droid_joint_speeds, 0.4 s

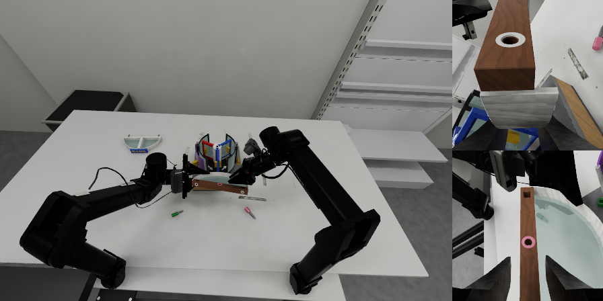R joints 21 100 98 -80 -56 -35, 257 -63 215, -18 81 -56, 82 -19 -54, 31. L joints -22 89 43 32 56 74, 311 34 140, 17 -97 -16, -53 4 -85, 26. Camera -59 -33 739, 64 -1 -77, 2 -100 3

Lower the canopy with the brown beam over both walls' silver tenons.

[0.01, 0.00, -0.01, 0.02, 0.00, 0.01, 0.64, 0.00, 0.00, 0.00, 0.00, 0.00, -0.01, 1.00]
